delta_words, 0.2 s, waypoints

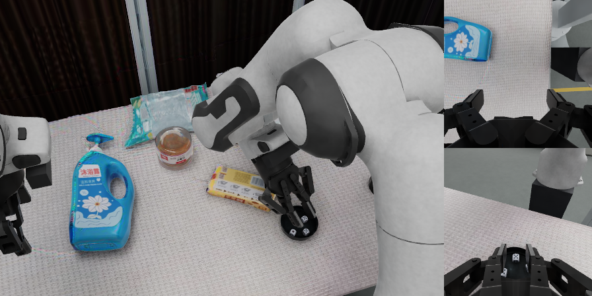R 168 891 533, 49 59 -63, -78 -1 -62, 28. L -300 653 374, 2 100 -3, 25 -3 -97, 85. Camera 949, 0 78 62, 100 0 0

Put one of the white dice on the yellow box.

R left 2 down 6 away 4 tipright 1 open 1
